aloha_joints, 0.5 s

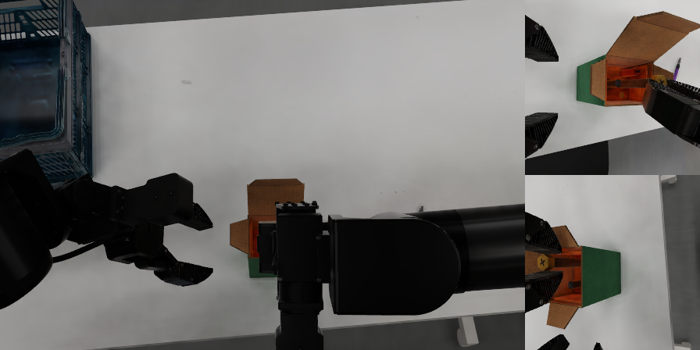R joints -62 -35 93 -120 56 4 87, 369 -44 158, 37 -5 -93, 10 100 -2, 20. L joints -52 52 -79 -104 22 27 -43, 383 80 98, -3 -57 -82, -100 7 -1, 60. Camera 146 19 905, 39 -4 -92, -11 -99 0
[-0.903, 0.899, -1.377, -1.808, 0.385, 0.466, -0.756, 0.59, -1.088, -0.604, 1.631, -2.094, 0.974, 0.066, 1.515, 0.20]

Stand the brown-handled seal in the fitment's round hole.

[-0.903, 0.899, -1.377, -1.808, 0.385, 0.466, -0.756, 0.59, -1.069, -0.535, 1.673, -2.021, 1.021, 0.086, 1.549, 0.00]
